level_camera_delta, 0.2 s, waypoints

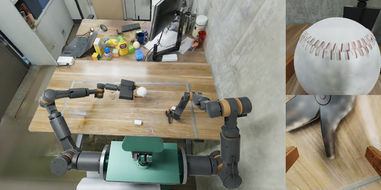R 243 1049 454, 0 100 1, 53 -1 85, 71. L -30 910 572, 96 27 -3, -3 1 -100, 72. Camera 1099, -1 86 51, 100 2 0

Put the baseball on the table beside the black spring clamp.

R496500500499501500501 L500499500500500500490
